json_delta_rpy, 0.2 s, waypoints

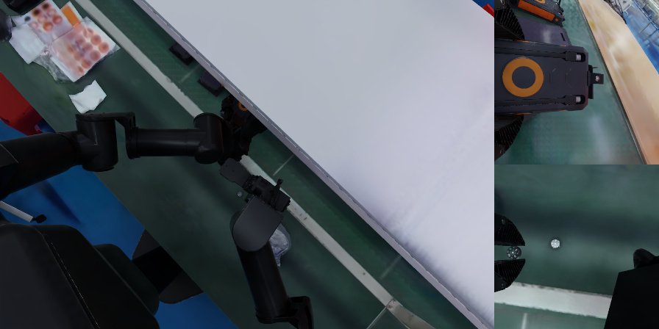R 305 -62 103, -8 11 -99, 99 16 -6, 16. L 499 187 69, 64 51 -57, 14 -81 -57, 85. Camera 278 -67 944, 10 10 -99, 70 -71 0

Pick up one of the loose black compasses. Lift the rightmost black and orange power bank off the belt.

{"right": {"position": {"x": 6.5, "y": 3.5, "z": 27.1}, "rotation": {"roll": 2.1, "pitch": 0.8, "yaw": -2.4}, "grip": 0.10}, "left": {"position": {"x": 1.8, "y": -4.2, "z": 13.4}, "rotation": {"roll": 12.5, "pitch": -0.7, "yaw": -7.6}, "grip": 0.41}}
